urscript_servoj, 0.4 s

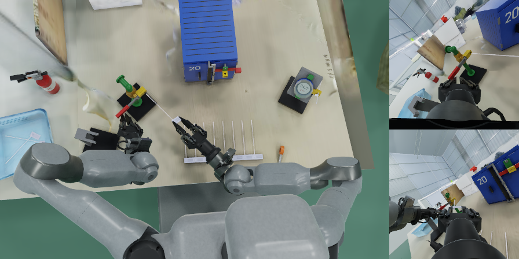R joints -29 54 -64 105 63 39 27, 423 126 143, 75 66 -2, 54 -64 -55, 37. L joints 138 42 -53 -122 -93 -8 -75, 469 327 120, 80 29 -53, -5 -84 -54, 14. Camera 109 85 1492, 20 -1 -98, -8 -100 0
servoj([-0.5116, 0.9394, -1.1152, 1.8367, 1.1083, 0.6758, 0.4745]) # right
rq_move(149) # right
servoj([2.4077, 0.7343, -0.9289, -2.1310, -1.6267, -0.1414, -1.3097]) # left
rq_move(214) # left

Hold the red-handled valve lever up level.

servoj([-0.5902, 0.9477, -1.0124, 1.8283, 1.0860, 0.6130, 0.4353]) # right
rq_move(170) # right
rq_move(216) # left
